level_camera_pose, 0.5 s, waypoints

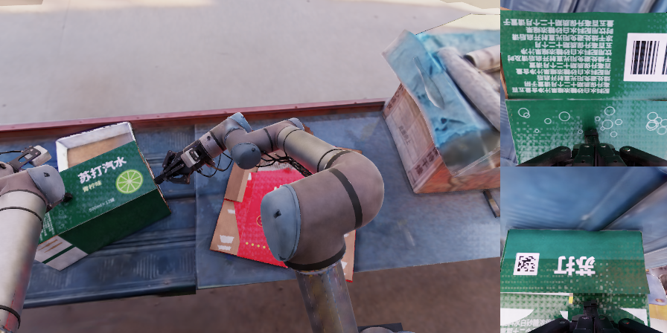R -279 888 443, -83 30 -47, 50 0 -87, 0. L -496 801 350, 30 94 18, -50 0 87, 1. Camera 995, 0 87 48, 100 0 0
R430722361417530453550500413000 L376700337530594518450500587001

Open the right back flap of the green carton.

R425725357417530453550500413000 L376700337530594518450500587000
